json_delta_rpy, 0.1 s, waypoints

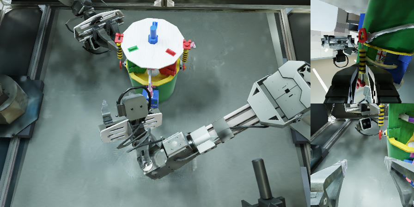R -34 113 156, 87 42 -26, 39 -90 -17, 63. L 118 122 179, -77 -64 -6, 63 -75 -19, 11. Camera -374 3 836, 44 2 -90, 3 -100 -1

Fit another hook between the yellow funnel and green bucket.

{"right": {"position": {"x": 0.2, "y": 0.3, "z": -0.3}, "rotation": {"roll": -0.2, "pitch": -0.1, "yaw": -0.1}, "grip": 1.00}, "left": {"position": {"x": 0.4, "y": -4.3, "z": 0.3}, "rotation": {"roll": 0.2, "pitch": 0.2, "yaw": 0.0}, "grip": 0.00}}
